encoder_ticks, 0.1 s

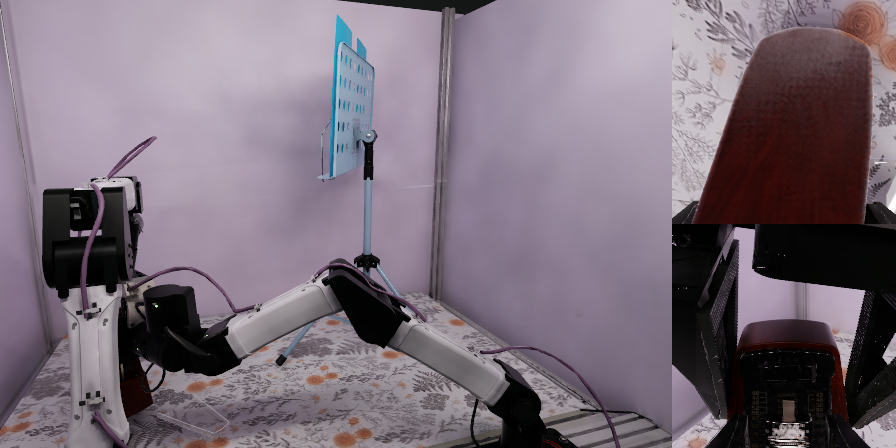R joints 72 147 120 26 37 3, 316 324 200, 83 56 -4, 56 -83 -3, 24. L joints 1 110 109 -91 -11 -36, 348 342 197, -3 19 -98, 59 -79 -17, 52. Camera -486 170 531, 93 -30 -20, -31 -95 0
2871,3725,3415,2340,2473,2080,24,2059,3295,3292,1013,1921,1639,52

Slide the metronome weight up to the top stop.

2871,3726,3412,2345,2473,2078,42,2057,3296,3291,1015,1920,1640,41
